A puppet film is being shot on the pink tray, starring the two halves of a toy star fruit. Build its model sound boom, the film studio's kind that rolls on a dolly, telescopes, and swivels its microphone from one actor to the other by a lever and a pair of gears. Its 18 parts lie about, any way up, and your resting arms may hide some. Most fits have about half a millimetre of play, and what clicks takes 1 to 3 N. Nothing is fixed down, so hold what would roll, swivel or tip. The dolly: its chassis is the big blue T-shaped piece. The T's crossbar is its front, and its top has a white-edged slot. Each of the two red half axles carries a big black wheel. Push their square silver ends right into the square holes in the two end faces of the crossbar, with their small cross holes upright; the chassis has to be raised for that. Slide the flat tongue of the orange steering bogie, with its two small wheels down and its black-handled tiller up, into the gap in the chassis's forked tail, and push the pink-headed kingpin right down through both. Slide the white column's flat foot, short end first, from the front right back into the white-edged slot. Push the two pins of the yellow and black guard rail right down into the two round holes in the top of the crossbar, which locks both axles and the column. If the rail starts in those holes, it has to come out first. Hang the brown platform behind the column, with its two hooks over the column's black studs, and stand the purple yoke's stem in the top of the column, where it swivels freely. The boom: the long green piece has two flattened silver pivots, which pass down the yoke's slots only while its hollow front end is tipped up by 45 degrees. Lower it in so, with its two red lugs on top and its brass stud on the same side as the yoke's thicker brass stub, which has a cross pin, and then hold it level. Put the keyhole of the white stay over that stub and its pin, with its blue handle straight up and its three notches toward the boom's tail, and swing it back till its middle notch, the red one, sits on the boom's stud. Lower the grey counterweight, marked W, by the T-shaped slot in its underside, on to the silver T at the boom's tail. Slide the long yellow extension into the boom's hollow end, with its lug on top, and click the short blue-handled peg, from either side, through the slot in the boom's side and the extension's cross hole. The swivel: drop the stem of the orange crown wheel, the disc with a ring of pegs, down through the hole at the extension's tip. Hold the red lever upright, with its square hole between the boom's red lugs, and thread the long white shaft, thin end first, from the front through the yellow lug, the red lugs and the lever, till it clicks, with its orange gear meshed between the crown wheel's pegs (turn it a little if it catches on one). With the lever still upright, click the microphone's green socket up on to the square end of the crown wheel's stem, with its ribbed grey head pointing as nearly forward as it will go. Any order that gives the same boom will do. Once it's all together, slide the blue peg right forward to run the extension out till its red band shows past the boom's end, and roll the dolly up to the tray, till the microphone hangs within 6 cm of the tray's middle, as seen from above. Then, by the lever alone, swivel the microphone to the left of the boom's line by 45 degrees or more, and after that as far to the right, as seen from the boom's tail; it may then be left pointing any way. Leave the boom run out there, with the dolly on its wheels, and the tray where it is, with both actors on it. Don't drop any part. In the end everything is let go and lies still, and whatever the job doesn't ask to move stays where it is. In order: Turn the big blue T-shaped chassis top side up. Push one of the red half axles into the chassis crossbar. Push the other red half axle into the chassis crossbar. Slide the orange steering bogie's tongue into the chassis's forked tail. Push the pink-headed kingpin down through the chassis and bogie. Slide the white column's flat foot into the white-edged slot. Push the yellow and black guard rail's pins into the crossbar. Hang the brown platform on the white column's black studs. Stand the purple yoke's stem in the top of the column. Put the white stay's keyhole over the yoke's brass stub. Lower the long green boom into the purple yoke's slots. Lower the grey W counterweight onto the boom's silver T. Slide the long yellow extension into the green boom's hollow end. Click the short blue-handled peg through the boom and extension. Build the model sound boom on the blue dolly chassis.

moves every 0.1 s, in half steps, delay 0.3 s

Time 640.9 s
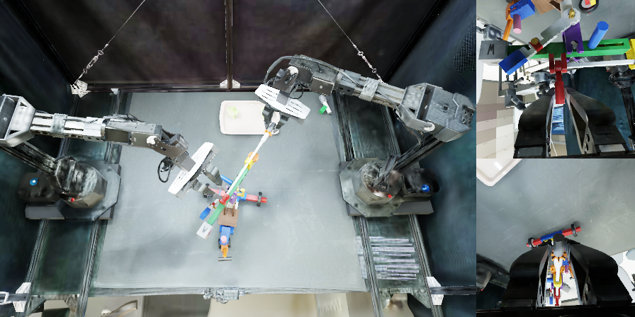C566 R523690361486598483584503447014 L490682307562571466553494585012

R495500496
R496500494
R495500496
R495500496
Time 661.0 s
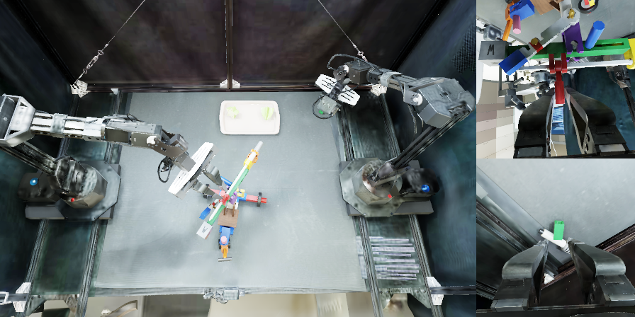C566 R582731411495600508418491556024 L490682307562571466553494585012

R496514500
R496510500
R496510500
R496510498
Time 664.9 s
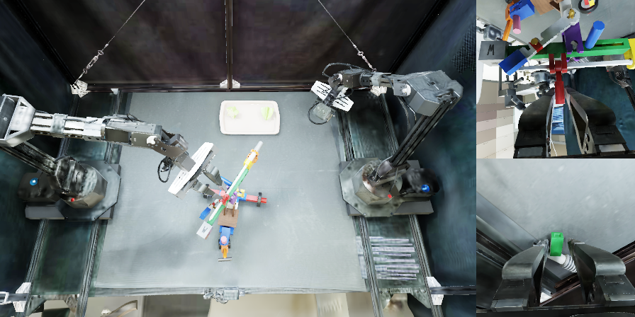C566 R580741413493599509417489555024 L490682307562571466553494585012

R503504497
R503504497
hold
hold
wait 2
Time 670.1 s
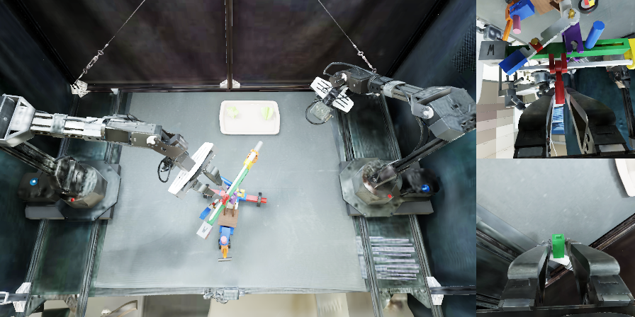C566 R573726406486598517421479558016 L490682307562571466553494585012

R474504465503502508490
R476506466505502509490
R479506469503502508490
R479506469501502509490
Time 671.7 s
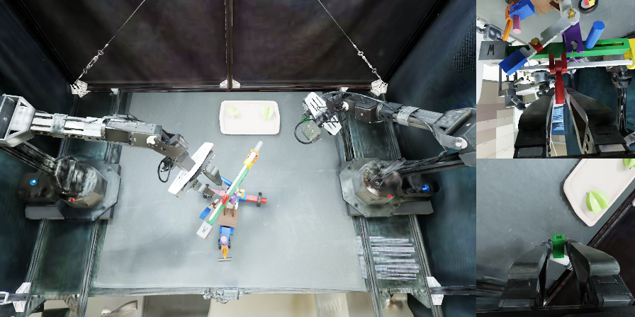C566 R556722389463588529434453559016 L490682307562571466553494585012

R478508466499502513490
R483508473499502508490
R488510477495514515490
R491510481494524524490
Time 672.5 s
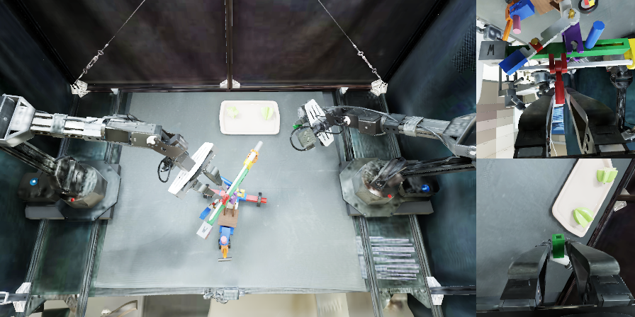C566 R549720382451580533449442564016 L490682307562571466553494585012

R492510483489530530490
R493510482489530530490
R491510481488530532490
R491510481488530532490
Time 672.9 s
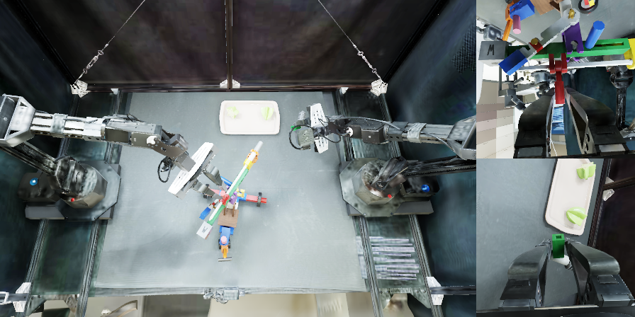C566 R547719381443571541476437574016 L490682307562571466553494585012

R493512482488528532490
R495512482487528529490
R495512482487526529490
R493512482487526531490
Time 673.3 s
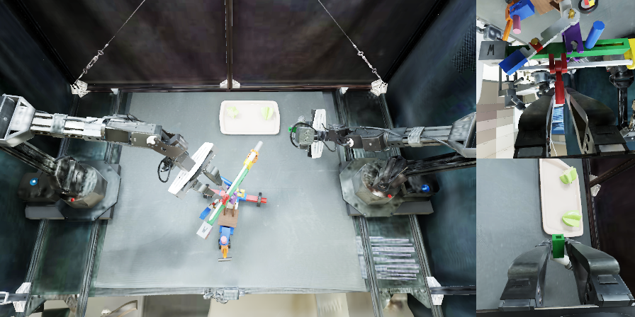C566 R544718378436559549507441580016 L490682307562571466553494585012

R493512482488526532490
R491510481491524531490
R493510480491524531490
R492508479493522532490
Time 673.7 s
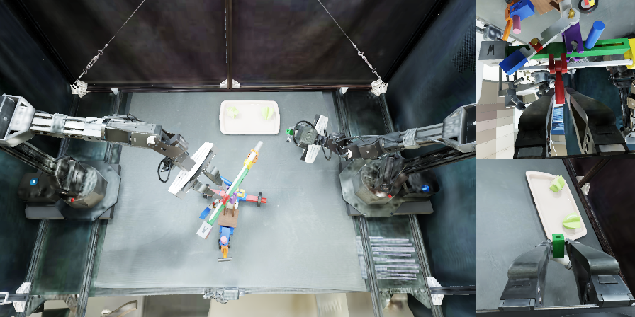C566 R541717376433549556533452581016 L490682307562571466553494585012

R490508478497512523490
R489506476501504513490
R488506477501498507490
R482502475501496507490
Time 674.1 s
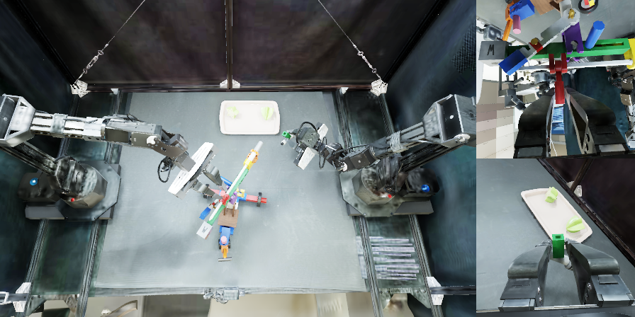C566 R538717372432538563554468578016 L490682307562571466553494585012

R479502473501496507490
R477500473501496509490
R475498472502496510490
R483500479501496507490
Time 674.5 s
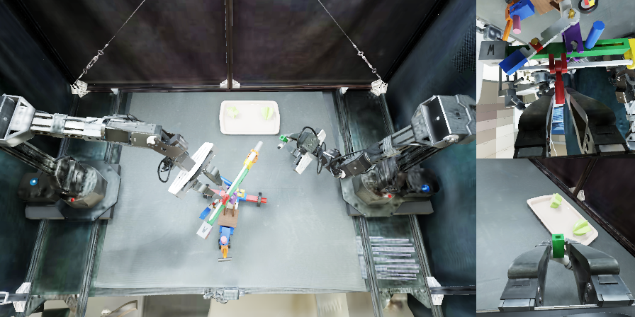C566 R536716369430533563557472578016 L490682307562571466553494585012

R482500477501496507490
R480500476501496507490
R477498473501496509490
R475498472501496509490
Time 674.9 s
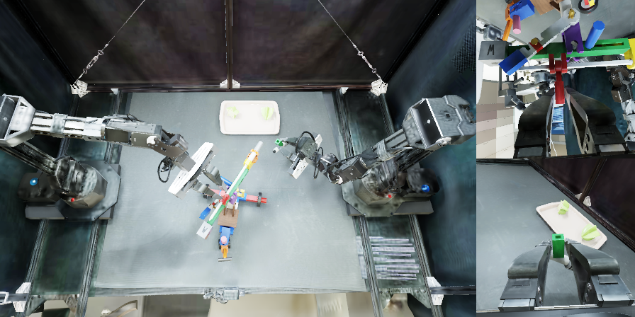C566 R532716365427529562557476579016 L490682307562571466553494585012

R477498473502496510490
R478500471502496510490
R478500471502496510490
R476498470501496509490
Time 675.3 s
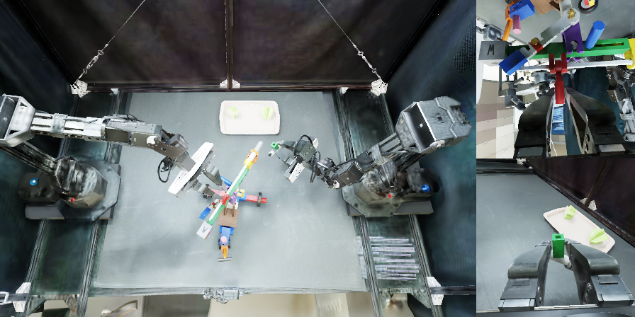C566 R528715362425526561557480579016 L490682307562571466553494585012

R477498473501496509490
R477498473500496511490
R479500473502498512490
R478498471502498512490
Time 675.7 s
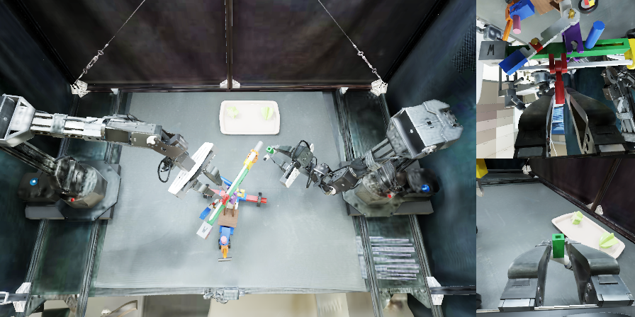C566 R524713357422520560558485580016 L490682307562571466553494585012

R478498471502498512490
R478498471502498512490
R481500474502498512490
R485500478501496507490
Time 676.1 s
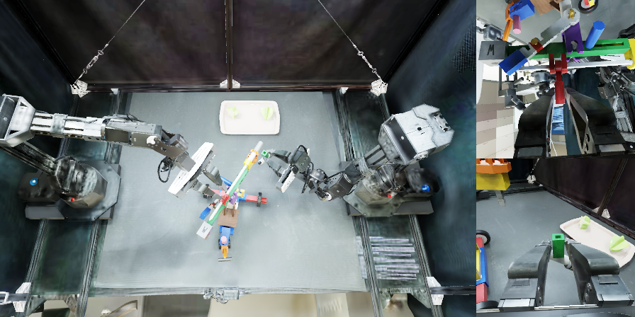C566 R520713353421516559558489581016 L490682307562571466553494585012

R486498481501498507490
R486498481501498507490
R484498476501498507490
R485498478501498507490
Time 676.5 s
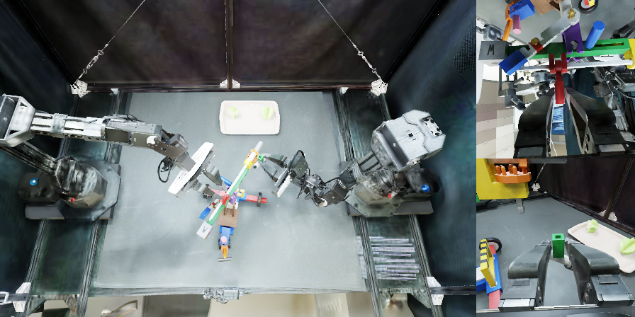C566 R516712349420511559558494581016 L490682307562571466553494585012

R487498479501498507490
R490498483
R490498483502498505490
R492500483
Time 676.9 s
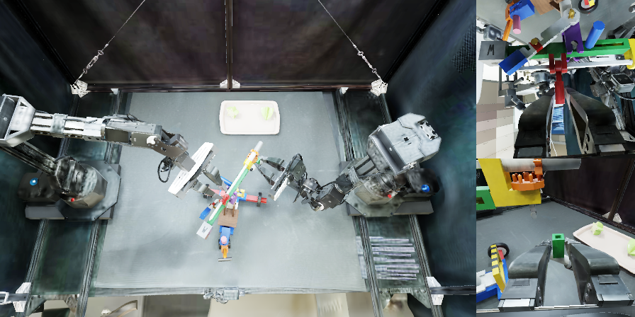C566 R513710346419507559559498581016 L490682307562571466553494585012

R492500483503498503490
R494500484500498504490
R494502489
R494492489
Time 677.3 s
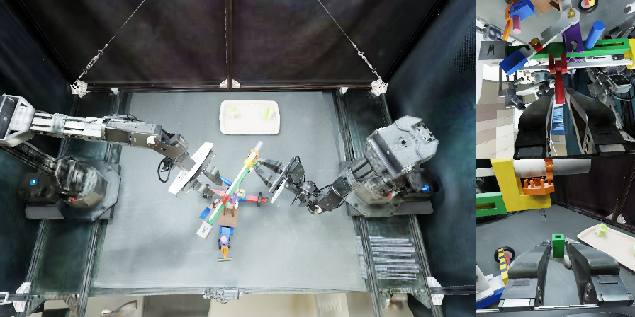C566 R511710344419505559559501581016 L490682307562571466553494585012

R493480486
R494476484
R495482487
R498490490
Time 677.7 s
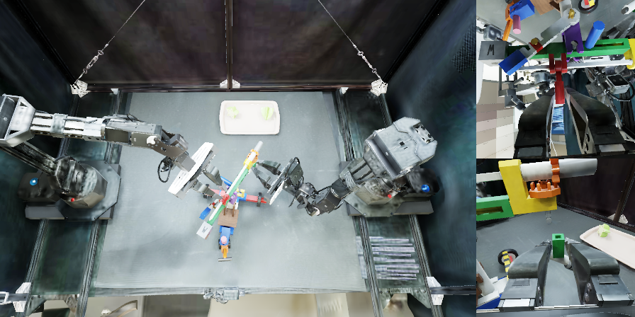C566 R510709343419504559559502581016 L490682307562571466553494585012

R499496491
R501496494
R501496494
R501496494
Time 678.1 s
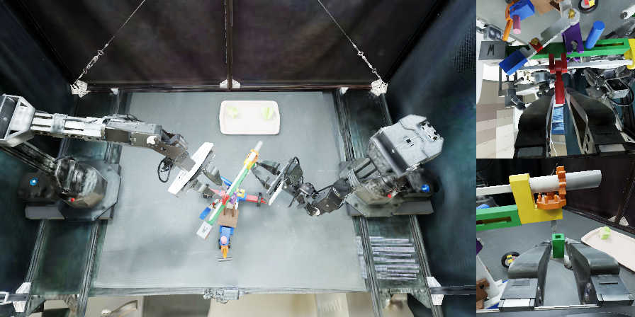C566 R509706342419504559559503581016 L490682307562571466553494585012

R501498494
R502498496
hold
hold
hold
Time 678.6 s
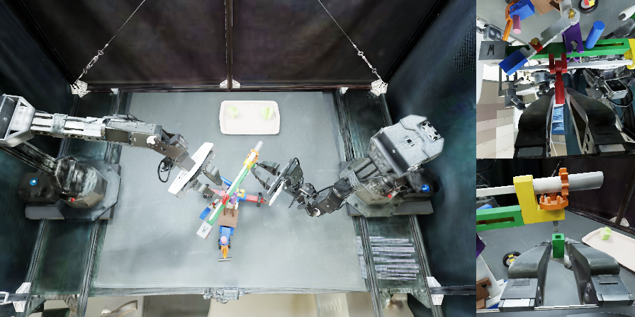C566 R509706341419504558558502581016 L490682307562571466553494585012

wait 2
R502498501504496502490
R502496501505490504490
R503496503503492503490
R502496505
R502494505
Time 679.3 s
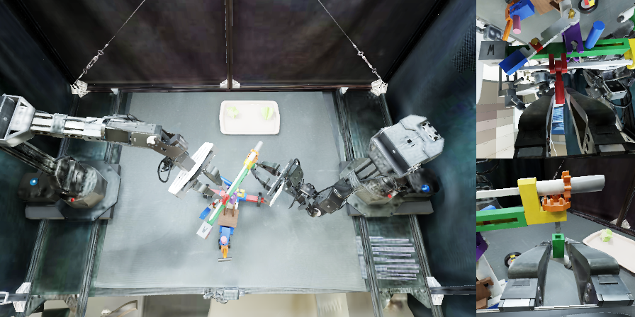C566 R509705340417502556556501583016 L490682307562571466553494585012

R502496505
R502498505
R501498507
R501498507
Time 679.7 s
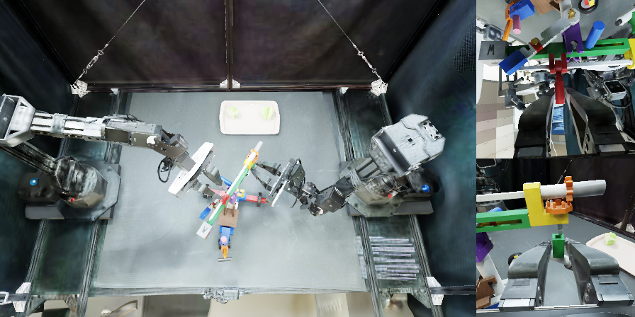C566 R509704340416500554554502584016 L490682307562571466553494585012

R501498507
R503498508
R501498507
R501496507
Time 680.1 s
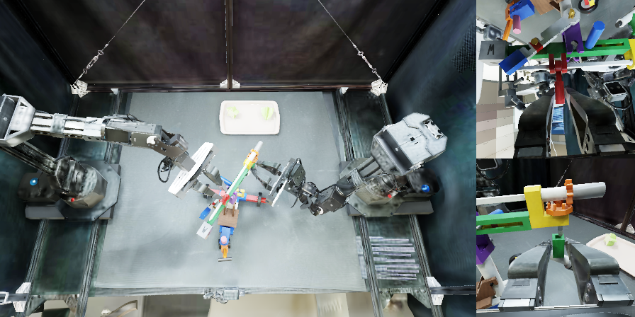C566 R509703340415500553553502585016 L490682307562571466553494585012

R502492505
R503494508
R502498505
R501500507
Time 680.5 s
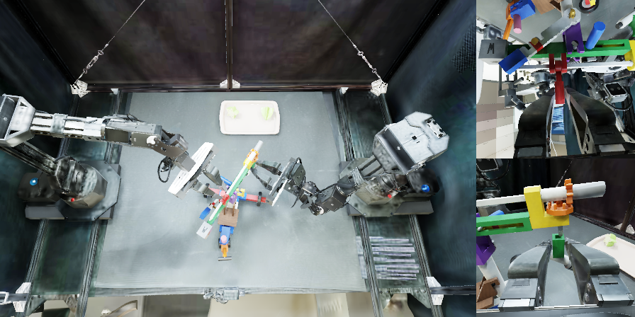C566 R509703340415500553553501585016 L490682307562571466553494585012

R502500505
R501498507
R500498504
R500498504
R500500504
hold
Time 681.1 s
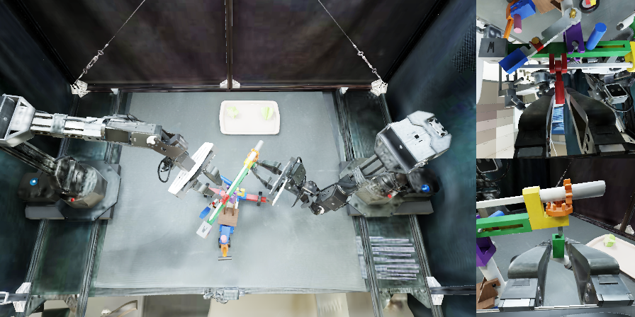C566 R509702340416500554554502584016 L490682307562571466553494585012

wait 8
R500504500
R500508500
R500508500
R500512500
R500516500
R500516500
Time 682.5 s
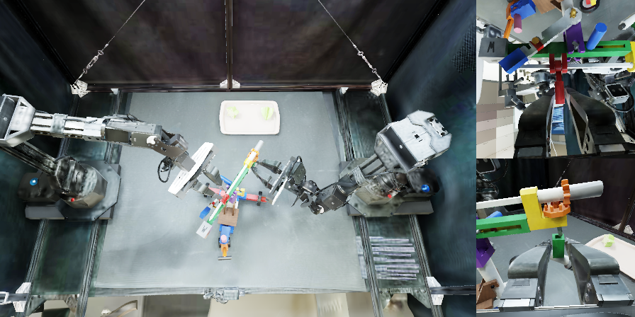C566 R509702340416500554554502584016 L490682307562571466553494585012

R500514500
R501514503
R502512505
R502512505
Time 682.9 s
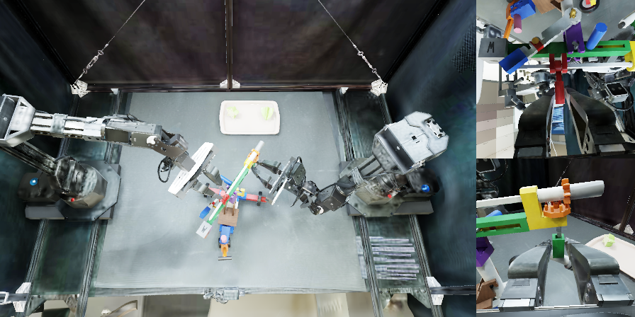C566 R509703340416500554554502584016 L490682307562571466553494585012

R503510503
R503510503
R502510501
R502508501
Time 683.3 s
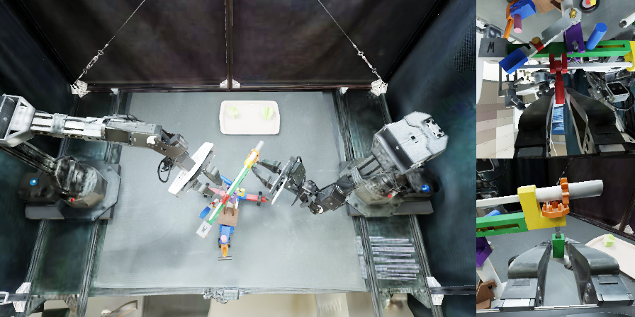C566 R509703341416499554554502584016 L490682307562571466553494585012

R502510501
R500508500
R500508500
R500504500
R500504500
hold
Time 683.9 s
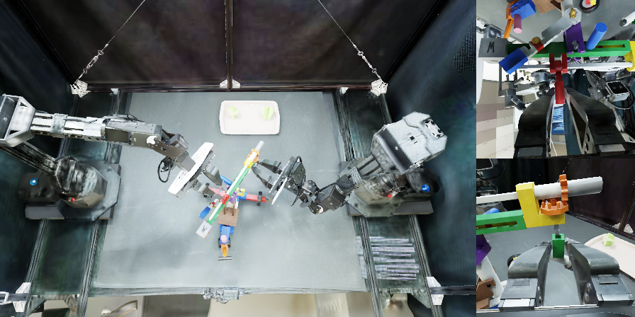C566 R509704341416500554554502584016 L490682307562571466553494585012

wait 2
R500498500
R500496500
R500496500
R501492498
R500490500
R501488498
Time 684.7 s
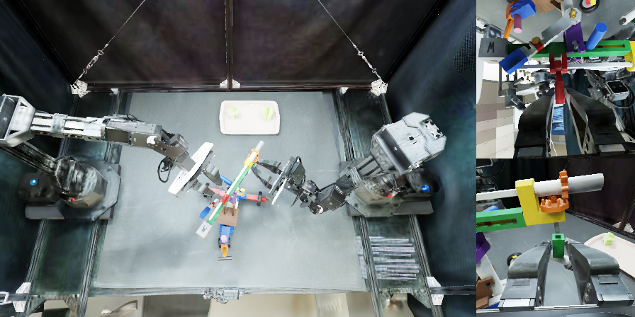C566 R509704341416501554554501584016 L490682307562571466553494585012

R501488498
R501492498
R499492497
R499492497
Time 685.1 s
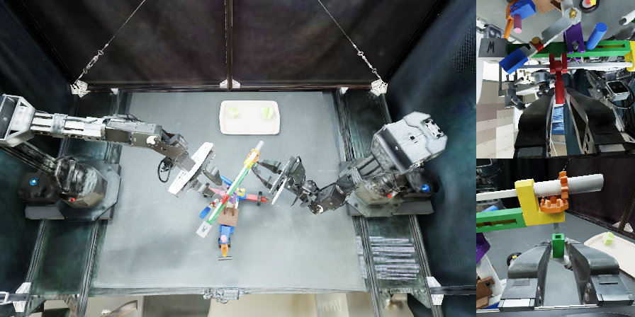C566 R510704341416501554554501584016 L490682307562571466553494585012

R499492497
R500496500
hold
hold
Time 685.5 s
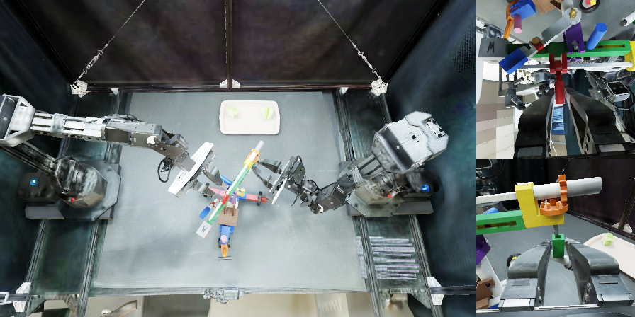C566 R510703341416501554554501584016 L490682307562571466553494585012

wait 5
R499500497
R499498497
R499496497
R497496497
R499496497
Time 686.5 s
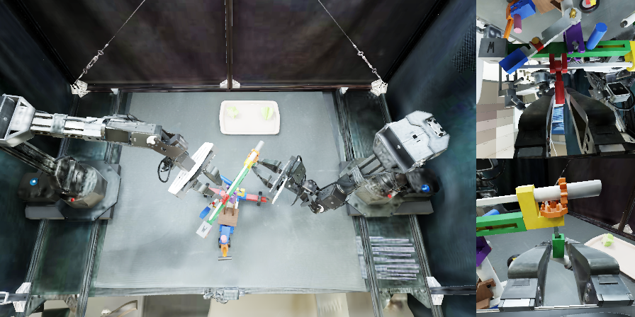C566 R510703341416500554554501584016 L490682307562571466553494585012

R497494497
R497496497
R499494497
R498494495504500502490
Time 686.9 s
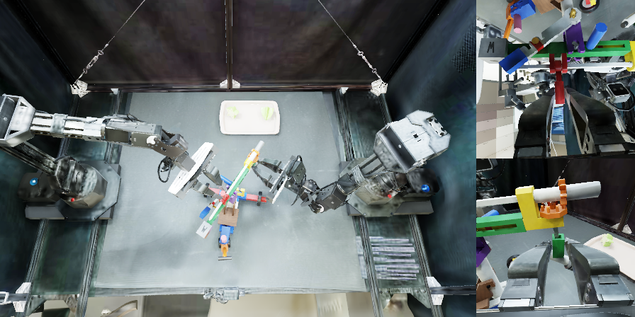C566 R510703341416501555555501584016 L490682307562571466553494585012

R497496497506502501490
R498496499508502501490
R497498497508500501490
R497500497509500499490
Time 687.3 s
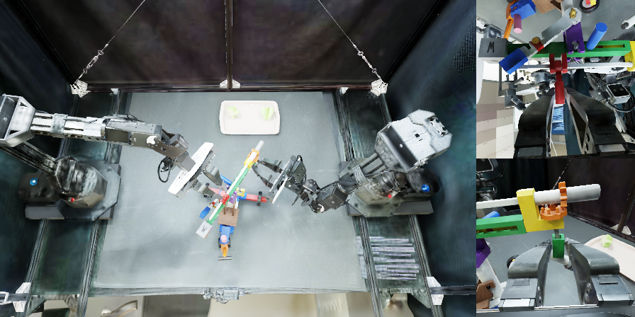C566 R510702341416500555555500584016 L490682307562571466553494585012

R497500497509500499490
R495500496511500500490
R495500496510500502490
R495502496
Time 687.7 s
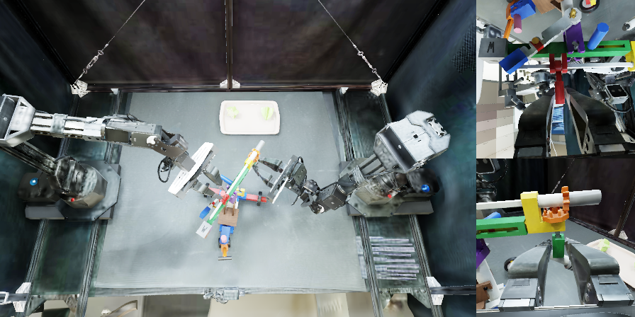C566 R510701342417497555555497583016 L490682307562571466553494585012

R495500496
R495502496
R495500496
R495502496
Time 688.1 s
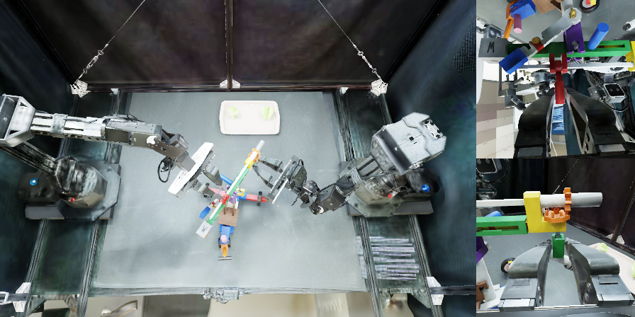C566 R510701342417494555555493583016 L490682307562571466553494585012

R495502496
hold
hold
hold
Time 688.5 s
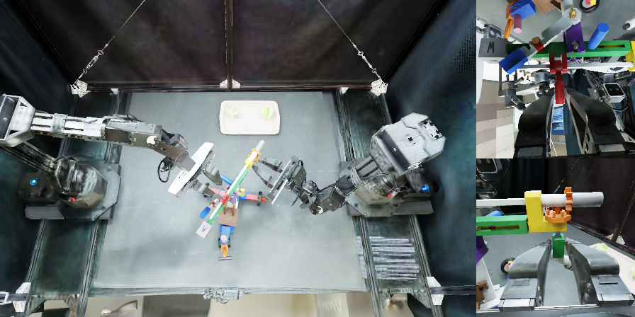C566 R510701341417494555555493583016 L490682307562571466553494585012

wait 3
R501498503
R500494500
R500492500
R500490500
R500486500
R500486500
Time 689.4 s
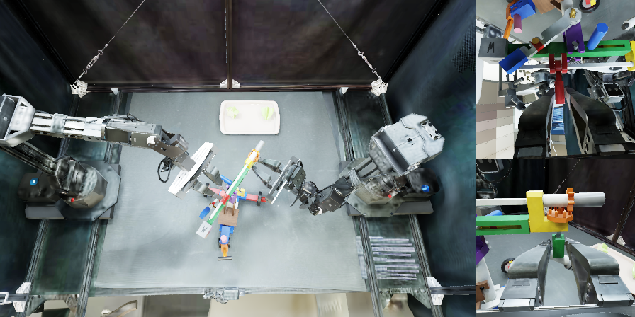C566 R509701341417494555555492583016 L490682307562571466553494585012

R500486500
R501486498
R501484498
R500484500
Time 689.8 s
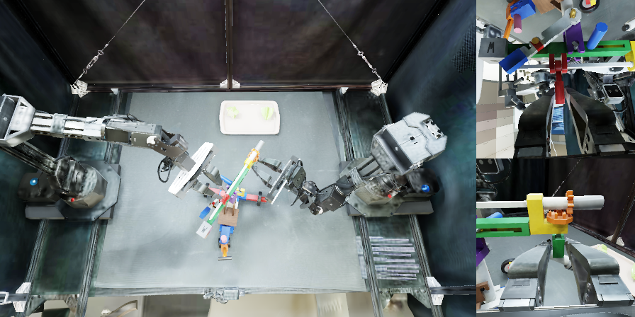C566 R509700341417494555555491583016 L490682307562571466553494585012

R500484500
R501488498
R498488499
R500490500
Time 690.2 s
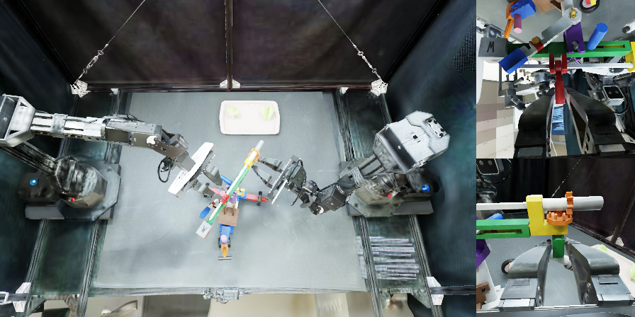C566 R510699341417495555555491583016 L490682307562571466553494585012

R500490500
R500492500
R498496499
hold
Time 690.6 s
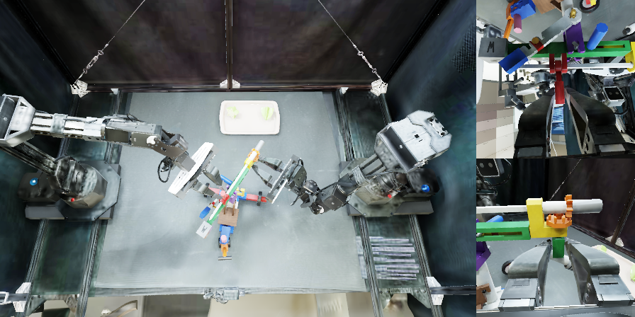C566 R510698341417494555555492583016 L490682307562571466553494585012

hold
hold
hold
R500502500
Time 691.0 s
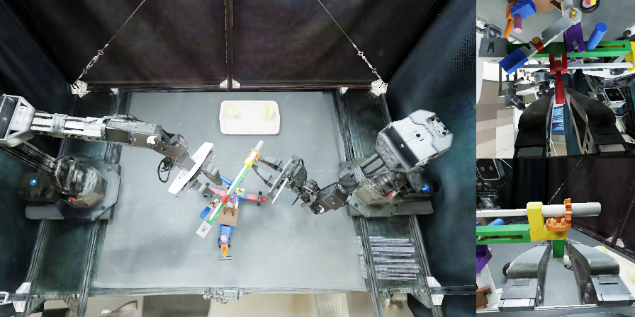C566 R509698341417494555555493583016 L490682307562571466553494585012

R500504500
R502508501
R500508500
R499508502
R499508502
R501508503
R500506500
R502508501
R502504501
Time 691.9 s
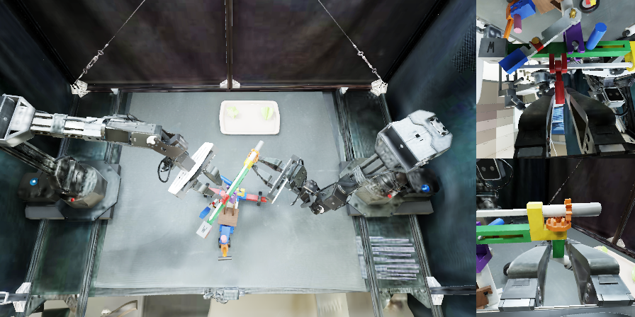C566 R509698341416494554555493583016 L490682307562571466553494585012

hold
hold
hold
R501504503
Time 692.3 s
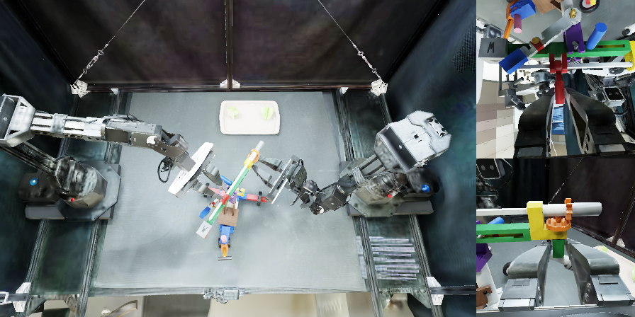C566 R509698341416493555555493583016 L490682307562571466553494585012

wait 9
R500500500498500499514
R500500500500500500508
R502500501501500498506
hold
hold
hold
L500500500500502500520
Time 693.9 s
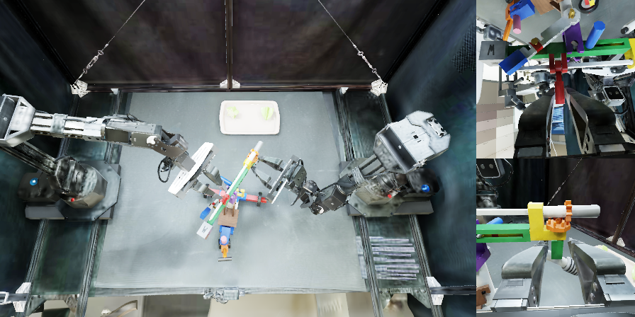C566 R509699341416494555555493583024 L490682307562571466553494585012

L500498500500502500520
L500498500500500500516
hold
hold
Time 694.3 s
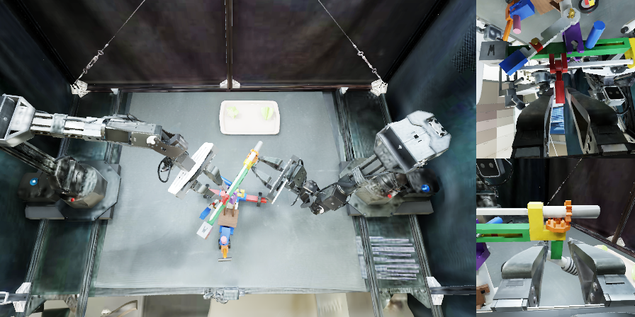C566 R509699341416494555555492583024 L490682307562571466553494584022

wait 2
R508500492 L494492504
R518502488 L487482510
R525502482 L481474514
R528502480 L476470516
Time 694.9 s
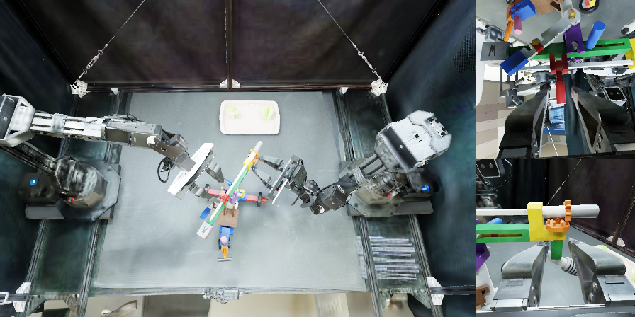C566 R510698341416494555555492583024 L490682307562571466553494584031

R520502485 L483476510
R518502484 L486478512
R518502479 L486486513502500501500
R519502471 L485484515
